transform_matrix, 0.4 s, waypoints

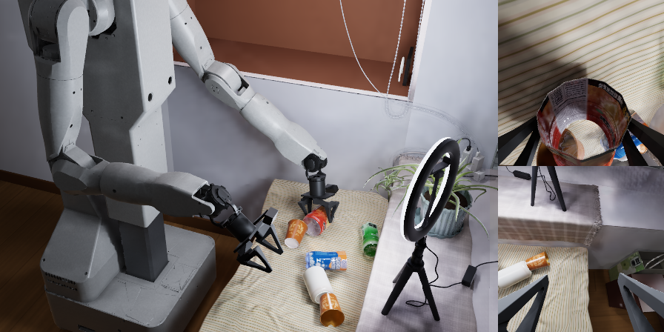R 605 -295 327, 81 -8 -59, 1 -99 15, 89. L 593 247 41, 22 -32 -92, 91 -26 31, 89. Base. Camera 933 -1278 1323, -31 77 -56, 93 37 0
right matrix: 0.591 0.005 0.807 0.605 0.124 -0.989 -0.085 -0.295 0.797 0.150 -0.585 0.327; gripper: 0.089
left matrix: 0.338 0.914 0.225 0.593 0.912 -0.260 -0.317 0.247 -0.232 0.312 -0.921 0.041; gripper: 0.089
base: 0.000 0.000 0.000

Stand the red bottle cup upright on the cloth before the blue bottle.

right matrix: 0.591 0.005 0.806 0.605 0.124 -0.989 -0.084 -0.295 0.797 0.150 -0.585 0.327; gripper: 0.090
left matrix: 0.342 0.913 0.223 0.596 0.911 -0.264 -0.317 0.245 -0.231 0.312 -0.922 0.040; gripper: 0.076
